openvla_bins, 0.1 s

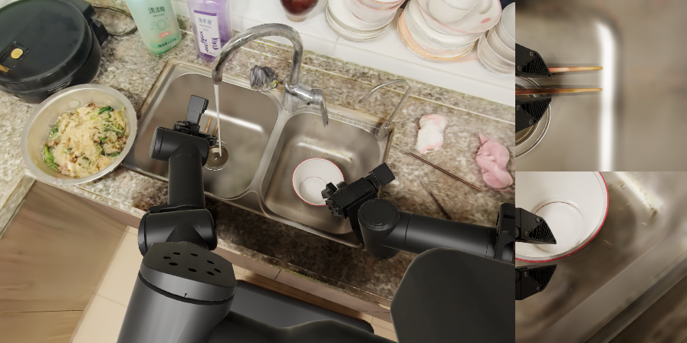R 216 89 966, -1 10 99, 53 85 -9, 26. L -164 -113 1101, 17 -13 98, 95 30 -13, 25. Camera 800, 0 -37 -93

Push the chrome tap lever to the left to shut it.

127 128 128 128 128 128 67 128 128 128 128 128 128 60
